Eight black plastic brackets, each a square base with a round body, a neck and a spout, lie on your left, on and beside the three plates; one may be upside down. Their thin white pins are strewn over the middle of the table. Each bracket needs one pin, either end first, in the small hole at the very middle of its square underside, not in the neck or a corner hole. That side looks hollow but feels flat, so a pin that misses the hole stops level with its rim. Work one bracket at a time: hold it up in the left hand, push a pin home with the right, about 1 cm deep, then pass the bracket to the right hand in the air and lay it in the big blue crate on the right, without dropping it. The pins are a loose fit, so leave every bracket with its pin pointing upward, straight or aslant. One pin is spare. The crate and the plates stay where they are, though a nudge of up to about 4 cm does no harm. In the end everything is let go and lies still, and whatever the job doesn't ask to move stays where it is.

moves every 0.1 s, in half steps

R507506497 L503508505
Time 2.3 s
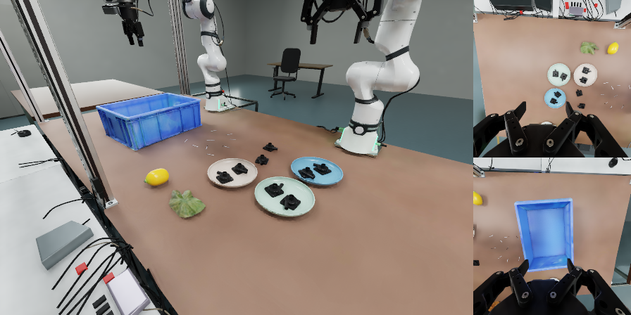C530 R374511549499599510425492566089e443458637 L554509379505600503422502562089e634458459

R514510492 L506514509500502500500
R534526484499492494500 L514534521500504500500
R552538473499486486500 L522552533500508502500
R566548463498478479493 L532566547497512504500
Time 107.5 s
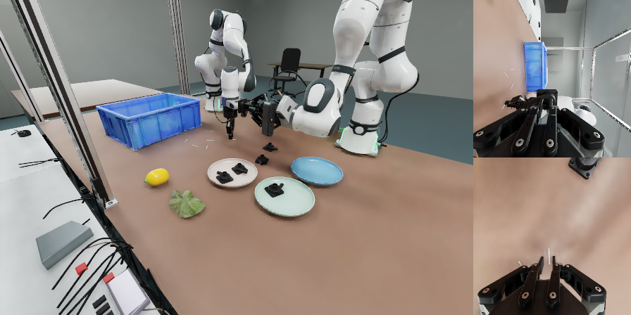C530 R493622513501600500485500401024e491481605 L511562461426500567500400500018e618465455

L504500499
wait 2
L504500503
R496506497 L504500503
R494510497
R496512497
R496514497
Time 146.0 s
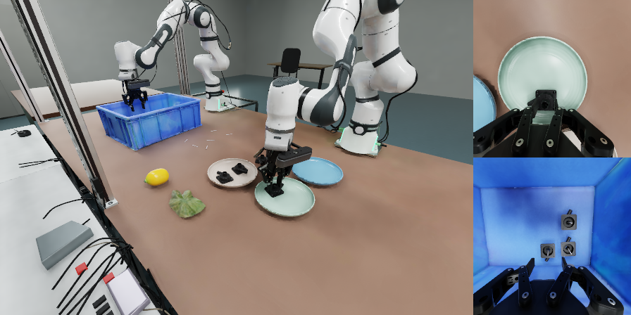C530 R354592553501600498439499421066e441469613 L534619395500600500411500454040e604475452

R525418507502508500493 L504494503500500500460
R532418502504514501493 L504496503500500500460
R537410497504518501494 L504496503500500500461
R533426498504514501500 L506496503500500500477
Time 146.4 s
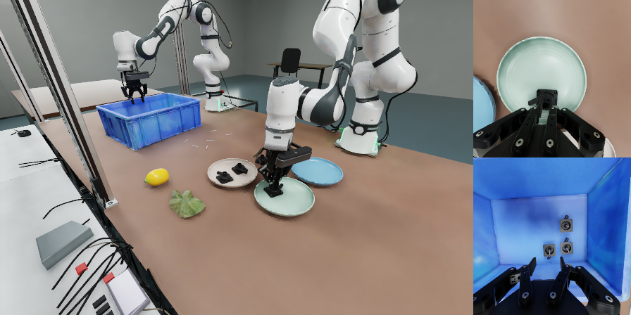C530 R357581551501600499436500423060e443465618 L533618395500600500411500454018e604475452

R542430492502514500500 L507498505500500500482
R553438489504516501500 L507498505500500500482
R564436481504520503500 L507498505500500500482
R553450488504516503500 L507498505
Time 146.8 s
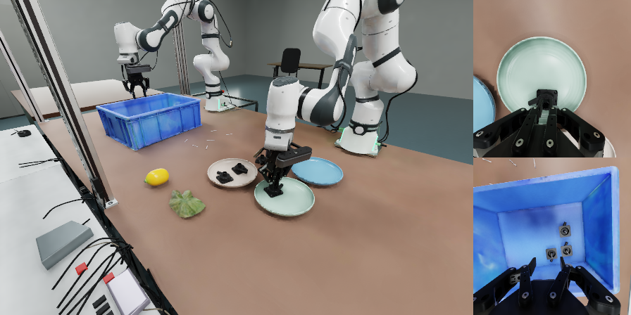C530 R364573547501600499431500428060e445462623 L533618395500600500411500454018e604475452

R560460483502516502494 L507494505
R567472480502518500494 L507488505
R576476475504520503494 L505486505
R564484485504516503500 L504486503
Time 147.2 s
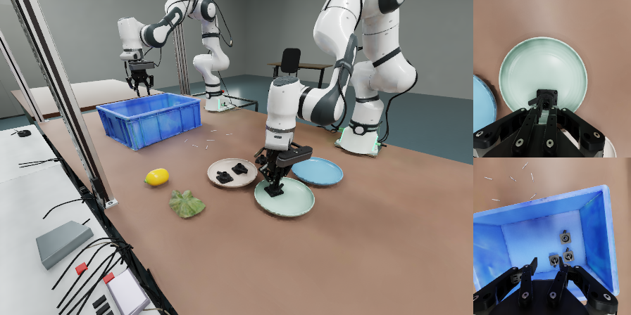C530 R373570541501600499425500433054e447461626 L534618395500600500411500454018e604475452

R568490482504516503500 L504480503
R573498481502518500500 L504478503
R582502475502520500500 L504474503
R568502484502514502500 L506476503
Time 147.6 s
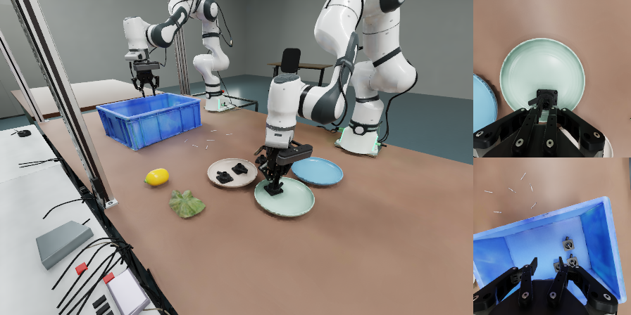C530 R383570535502600499421501439054e449461626 L533616395499600500411499454018e605474453

R571502481502516502494 L507474503
R571504479502516502494 L507472503
R578506472500520502494 L508468501
R563504479499516504500 L510472502
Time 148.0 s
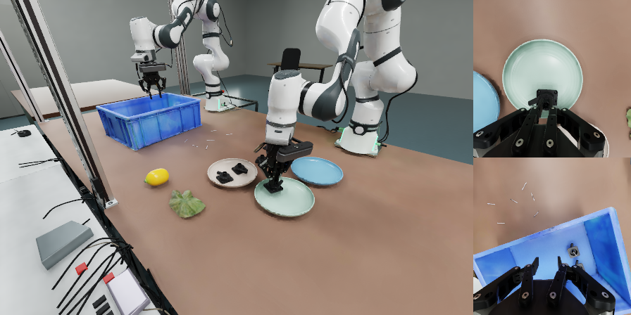C530 R394571530502600500417502445048e452461625 L533614395498600500411499454018e606472453

R564508475499516504500 L510462500
R564510471499518504500 L510450500
R572512465499520504500 L510440500
R556512472499516504500 L511448498
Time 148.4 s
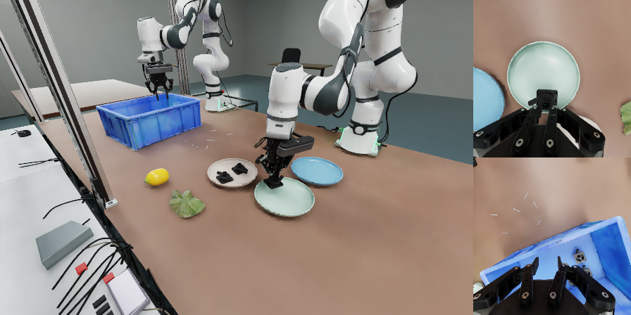C530 R404572525502600501413502450048e454461624 L533608396498600501411499454018e609470454

R559514466499518504494 L510446500500506502490
R561516458497520504494 L510448500500512510490
R570516450497522504495 L512446500503516517490
R553514457497518506500 L512456502503512515490
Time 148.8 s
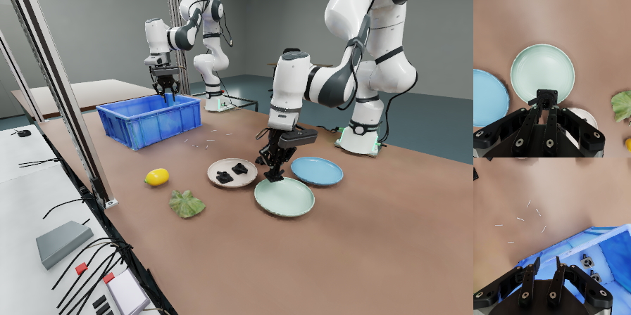C530 R414573520503600500410503457042e456462623 L533602396493600503409495459018e613467456

R555514453499518506500 L507454507505514519490
R558514452499520506500 L499454516504514521490
R567514445497522504500 L492452523505516525490
R551512455497518504500 L495460517502512521490
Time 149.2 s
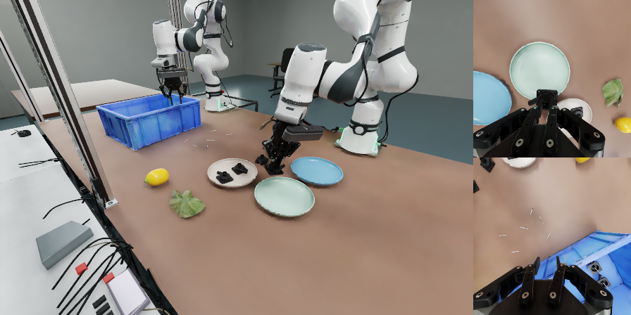C530 R423575515502600500407502462042e459463620 L533597397485599507407488465018e619464456

R554514453499518506494 L494460521502512523490
R556514449499520506494 L491460525502512525490
R568514443499522504494 L488458532503516527490
R553512455499518504500 L491466525502512521490
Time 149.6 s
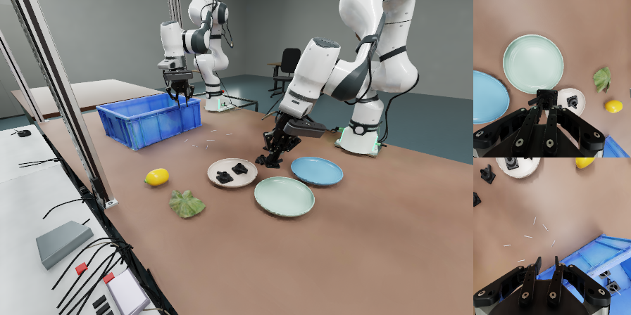C530 R434577508502600500405502470036e463465616 L531591401472595511407476472018e624462458

R555516455499520504500 L491464527502512521490
R557520456499520504500 L488464530502512523490
R566524449499522504500 L485460536501514527490
R552520459499518504500 L491468527500510520490
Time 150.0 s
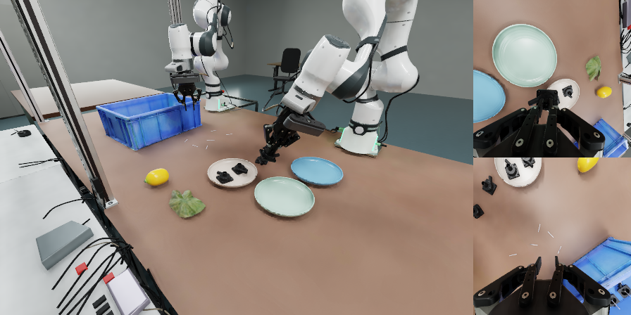C530 R442579503502600500403502476036e467468612 L529588405463592515408467477018e627460460

R553530457499520504494 L491468529500510520490
R551540457499520504494 L488466532502510525490
R557548454499522504494 L482464539503512529490
R542540461499518504500 L490470531500510520490
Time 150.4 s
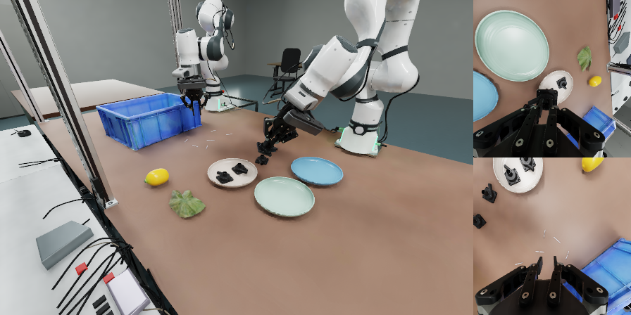C530 R453585498503600500401503484030e472472607 L526584411452586519412455482018e630459462

R538550460499520506500 L490468533502510521490
R534560462497520506500 L487466538502512523490
R536572460497522506500 L481462545505514527490
R526558468497518506500 L487468538504512521490
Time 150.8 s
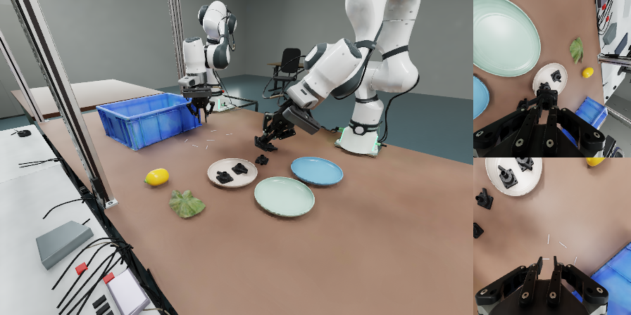C530 R459593494502600501400502491030e476478602 L524581416444580523417446487018e632458464

R520568471497520506494 L486468540504512521490
R515574474497520506494 L484464544505514525490
R515584474497522504495 L480462551507516530490
R510594479497520504500 L478460561508518534490
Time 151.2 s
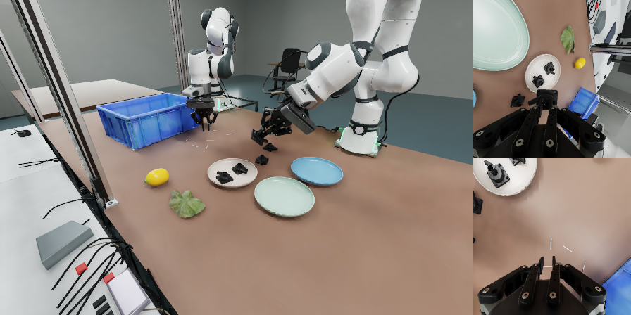C530 R463604492502600501400502498024e479484597 L522578423436572529424436491018e634457465

R504598480497516504500 L475458567507520538490
R497576483497512504500 L480462555507516530490
R493566484495510503500 L479462559506518534490
R493556484495508503500 L474460564507520538490
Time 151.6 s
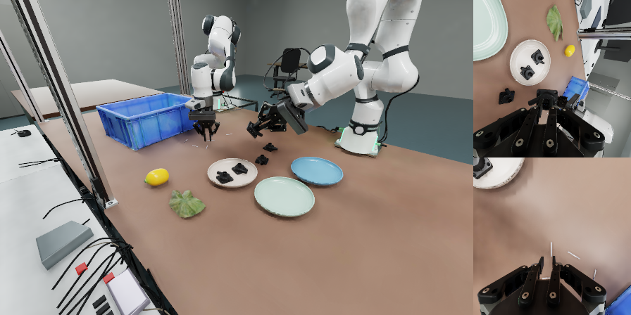C530 R463617491501600501400501502024e481490592 L518574432428559537435424496018e634457465

R495544485495508503500 L470458574508524544490
R496534487496506501500 L472460576508524544490
R496520487496506501500 L470466576508524544490
R496508489496504501500 L466472573508524544490
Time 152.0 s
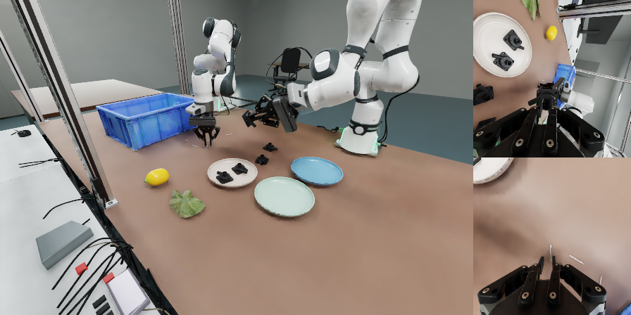C530 R463622491501600501400501503024e481493590 L515567444422540548455411500018e634457465

R494502489496504501500 L464480571508524544490
R496498489496504501500 L461486568508524544490
R496500491 L469494545506516532490
R496500491 L468496539507514530490
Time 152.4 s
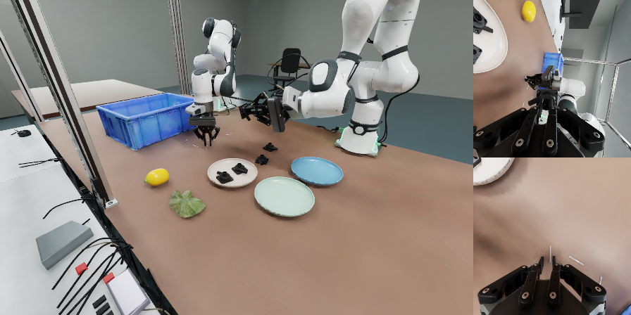C530 R463622491501600501400501503024e481494590 L512565454421524557473404502018e630459462

R497500493 L467494533507512528490
R496500497 L466490532507512528490
L469496523504510521490
L470498519505510517490
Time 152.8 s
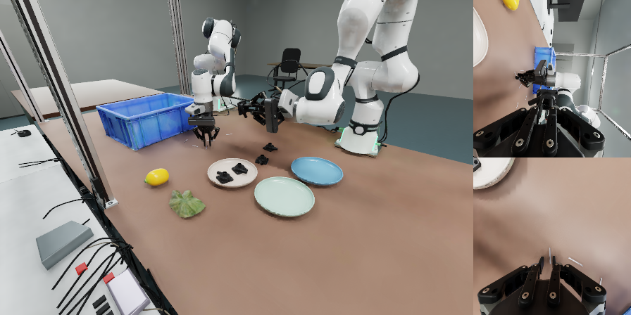C530 R463622490501600499400501504024e481494590 L510563460422513561486401502018e625461459

L473498515505508515490
L473496513505508515490
L475498514505506515490
L475498512506506513490
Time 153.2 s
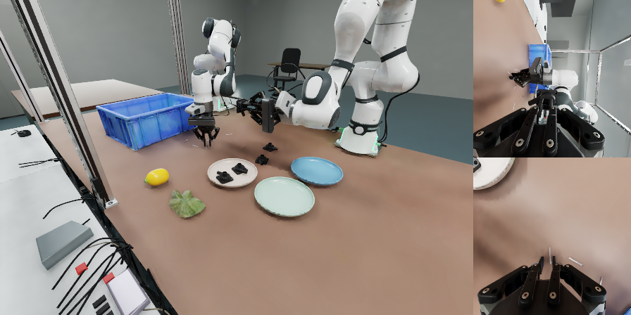C530 R463622490501600499400501505024e481494590 L509562463423506564494400502018e622462458

L475498512506506513490
L477498512506506513490
L479500506504506509490
L481502503505504505490
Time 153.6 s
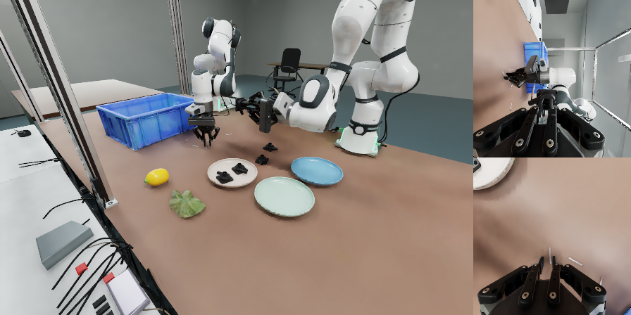C530 R463622490501600499400501505024e481494590 L508562465424502565499400502018e620464456

L482504499504502503490
L484502497
L484502497
L486502497
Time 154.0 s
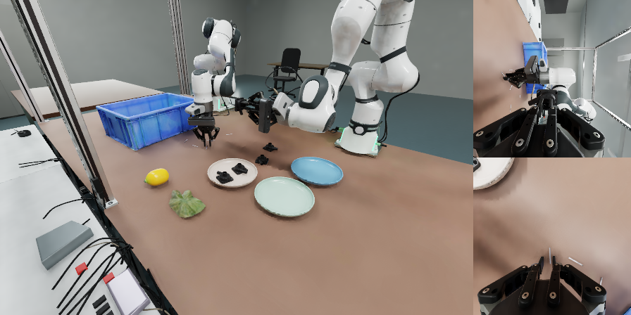C530 R463622490501600499400501505024e481494590 L507562465424501566500400502018e620464456

L486502497
L490504498
L494502499
hold
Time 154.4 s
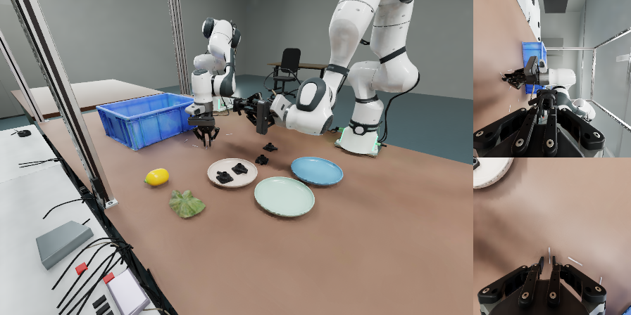C530 R462622490500600499400500505024e481494590 L505562465425500566500400500018e618465455

hold
L502496500
L502496500
L502496500
R498504502 L502496500
R492508501 L502496500
R494510501 L502496500
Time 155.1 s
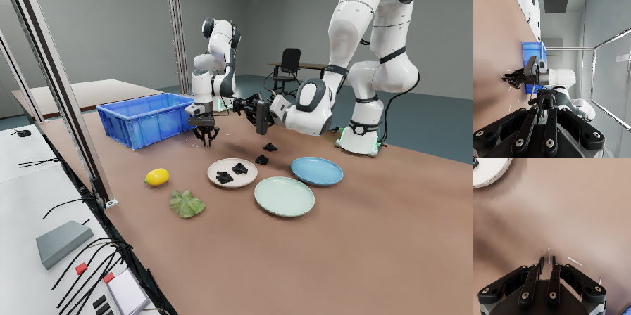C530 R462623490500600499400500505024e481494590 L505563465425500566501400500018e618465454

R494510499 L502496500
R496510497 L502496500
R497510495 L502496500
R497510495 L502496500
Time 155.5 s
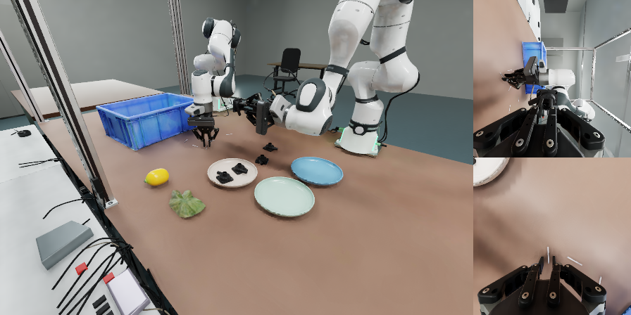C530 R462623490500600499400500505024e481494590 L505562465425500566500400500018e618465454

R499510496 L502496500
R499510496 L504496501
R499510496
R497508493
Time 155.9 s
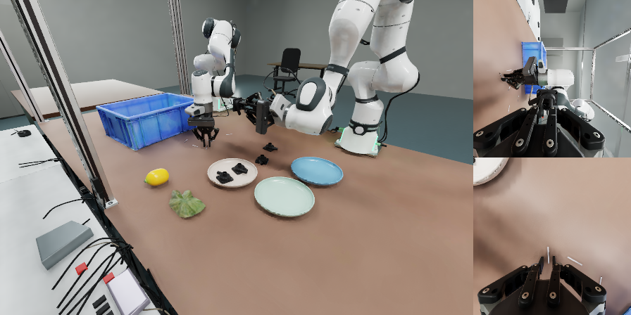C530 R462624491500600499400500505024e481494590 L505562464425500566500400500018e618465455

R497508493 L504502501
R499506494 L504504501
R501502494 L504504501
R501502494500498500490 L504504503
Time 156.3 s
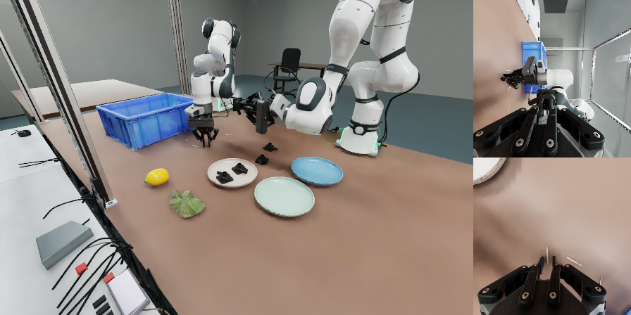C530 R461624491500600499400500505024e481494590 L505562464425500566500400500018e618465455

R501502494500498500490 L504504503
R501502494500498500490 L504504501
R500504498 L502502500
hold
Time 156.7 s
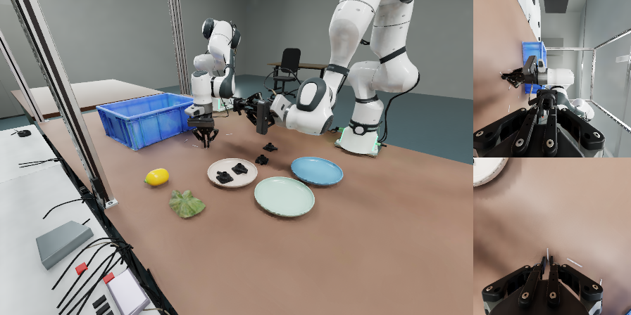C530 R461624490500600499400500505015e481494589 L506562465425500566500400500018e618465455

hold
hold
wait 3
R500504502500500498493
R500504502500500498493
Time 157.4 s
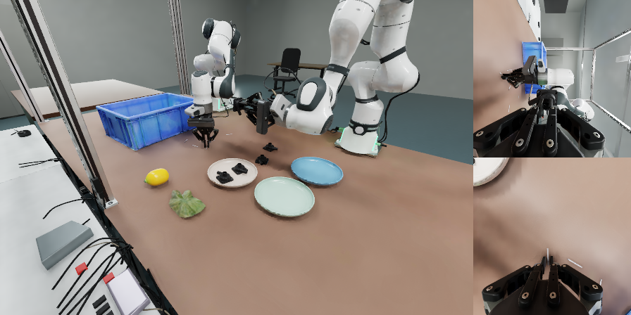C530 R461624490500600499400500504011e481494589 L506562465425500566500400500018e618465455

R500504502500500498493
hold
hold
hold
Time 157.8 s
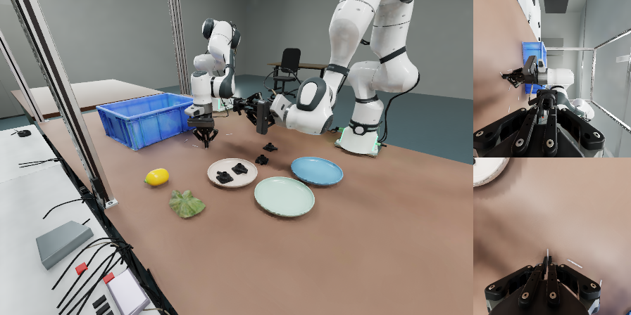C530 R461624490500600499400500504007e481494589 L506562465425500566500400500018e618465455

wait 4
R500502502502500500493
R500504502502500500493
R500504502502500500493
R502502502
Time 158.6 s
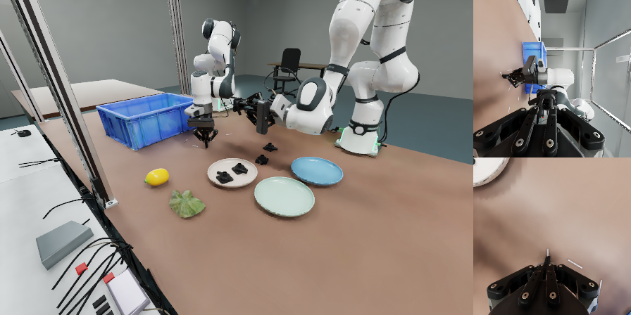C530 R461624489500600499400500504002e481495589 L506562465425500566500400500018e618465455

R502502502
R501502504
R501502504
R501502504
R501502504
R501502504
R502502502
R501502504
R502494502
R502484502
R501456504 L495500505
R499428504502498500499 L488500512
R497400507502494500499 L476500522
R497376516502490500499 L466500532
R498368524502488500499 L455498534
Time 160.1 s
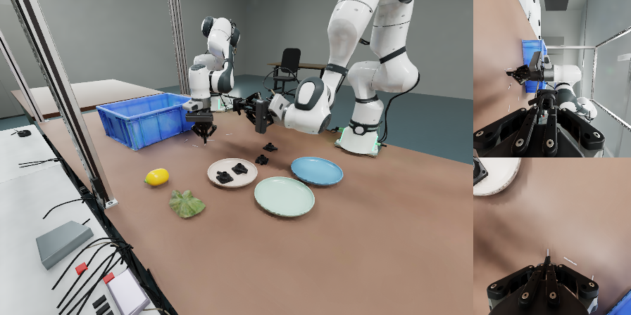C530 R460617488500600499400500502002e480492591 L505562467426501567500400500018e618465455

R496366534502486500499 L438496539
R490372545502486500499 L425496543
R486378554502486500499 L416498547
R490408553502490500499 L430502536
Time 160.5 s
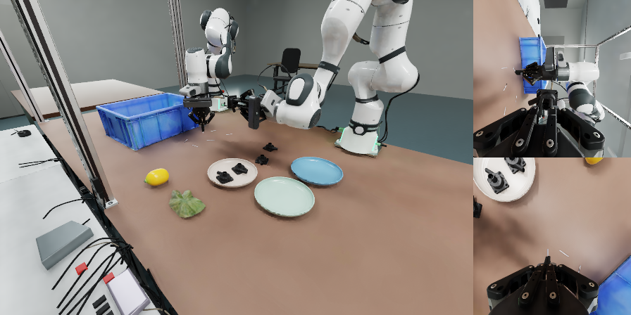C530 R459600489501600499400501495002e478483597 L498561475426502567500400502018e616465458

R487410559502490500499 L428506535
R484410564502490502499 L422510534506496501490
R479402569504488503499 L413512539506496501490
R486418563502490500499 L423514530506498501490
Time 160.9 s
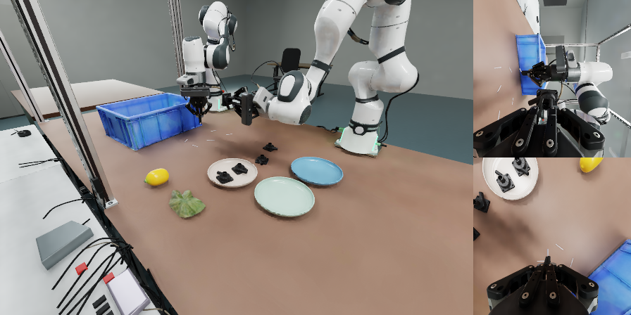C530 R455589493500600499400500490002e475477603 L492560481426502567500400503018e614466460

R488412567502490498499 L425516531506498501490
R485410568502490498499 L428514527506496499490
R483404572502488500499 L425514529506496499490
R492396564502488500499 L425512531506496499490
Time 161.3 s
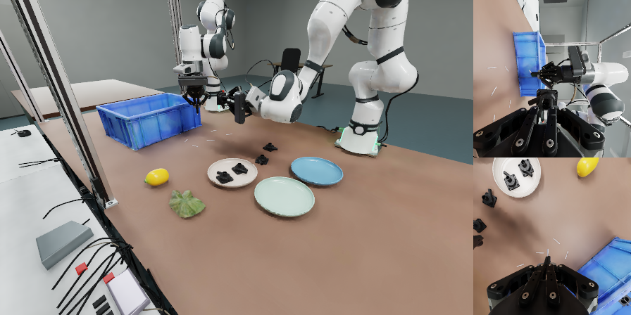C530 R452579497499600499401499486002e472471609 L486561486426502568500400503018e611468460

R504398556502488498499 L429512530508496501490
R512410547502490498499 L435512522508496499490
R521432530502490498499 L444514514508496499490
R523450519502492500499 L452514507506496499490
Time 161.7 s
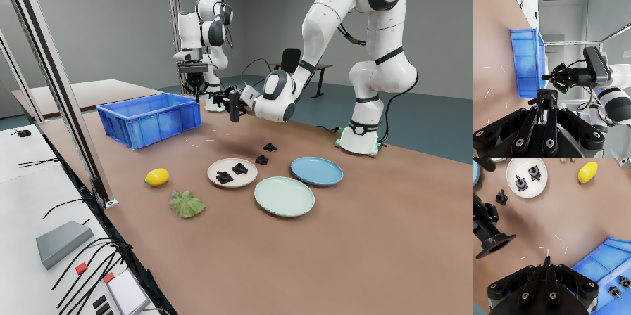C530 R454568500501600499402501481002e470466615 L481561490427502568500400503018e608469461

R523462508502492502499 L457512504508494499490
R519470506502494502499 L459512503508494499490
R515474505 L463512501508494499490
R512478502 L465512502506496499490
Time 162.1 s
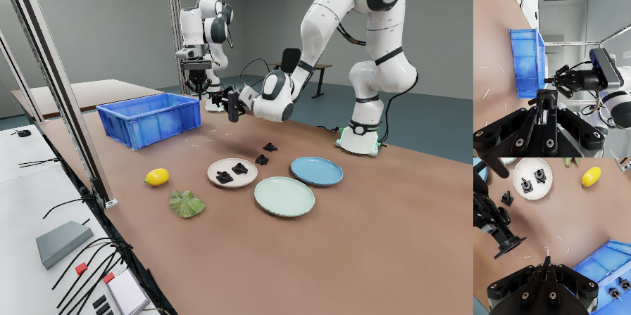C530 R457565500502600499402501479002e470466616 L480561491426501568500400502018e607469461

R512480500 L465512500506496499490
R510482502 L467510500506496499490
R510484500 L467510500506496499490
R513484498 L471512501506496499490
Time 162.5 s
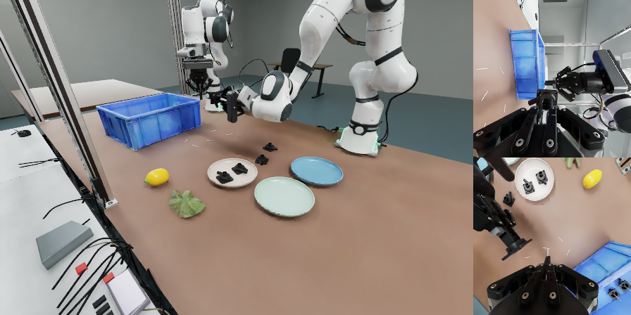C530 R458565498501600499403501478002e470467615 L478561491426501567500400501018e606470460

R510484500 L480510500
R507486503 L488506500
R505486505 L496500497
R504486509 L500494498
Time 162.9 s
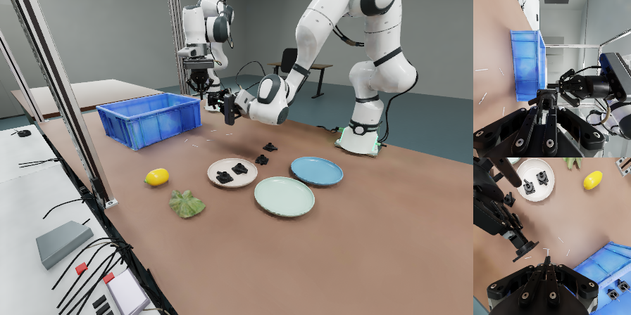C530 R459564498501600499403501477002e471467614 L475563491425500566500400500018e603473460

R504486509 L504492499
R504486509 L506494499
R502486509 L506494499
R503488507 L506494499
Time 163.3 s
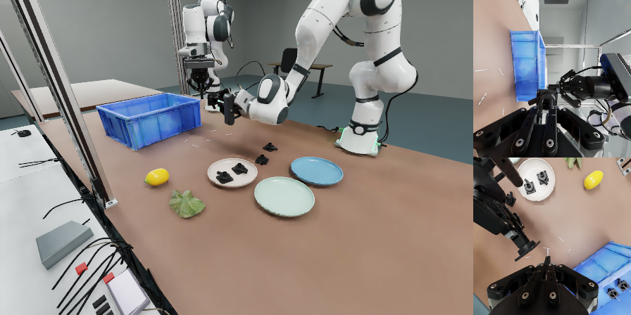C530 R460564498501600499403501477002e471467614 L475563491425500566500400500018e603473460

R501492506 L506494499
R499494508 L506494499
R497496507 L506494499
R495496507 L506496499
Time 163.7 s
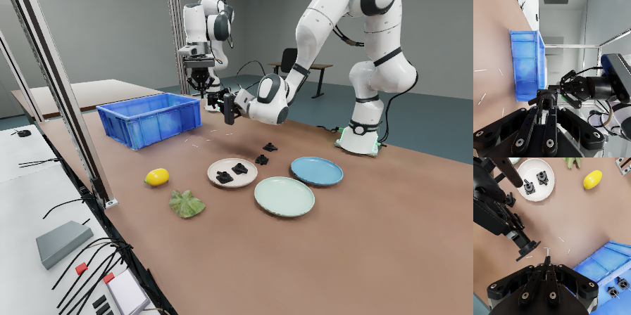C530 R460563498501600500402500478002e471467614 L475562491425500566500400500018e603472460

R497498506 L506498499
R499500506 L508500499
R501502504 L508502499
R501504504 L506502499
